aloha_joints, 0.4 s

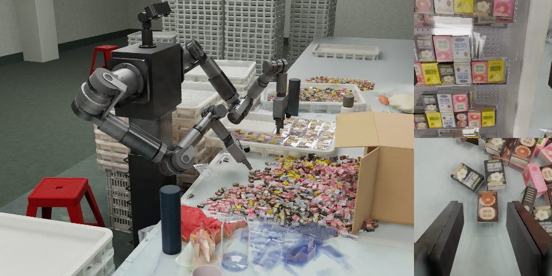R joints 139 -114 -149 -74 8 88 41, 384 160 40, 54 27 -80, 45 -90 -1, 26. L joints -123 -75 114 -114 -36 133 -41, 462 417 137, 2 -3 -100, 1 -100 3, 80. Camera 862 -1677 857, -32 88 -34, 94 34 0
[-2.154, -1.313, 1.984, -1.982, -0.637, 2.326, -0.718, 1.00, 2.424, -1.995, -2.594, -1.288, 0.147, 1.540, 0.716, 0.32]

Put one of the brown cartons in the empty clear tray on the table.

[-2.154, -1.313, 1.984, -1.982, -0.637, 2.326, -0.718, 1.00, 2.423, -1.995, -2.598, -1.262, 0.146, 1.518, 0.718, 0.31]
